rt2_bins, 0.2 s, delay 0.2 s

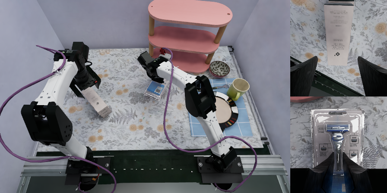R 462 -53 57, 56 -34 -75, -47 -88 5, 14. L 312 302 169, 20 19 -96, 67 -74 -1, 74. Camera -128 24 852, 51 1 -86, 0 -100 -2

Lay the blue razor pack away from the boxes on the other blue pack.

0 127 128 121 128 128 127 255 128 128 128 128 128 128 48
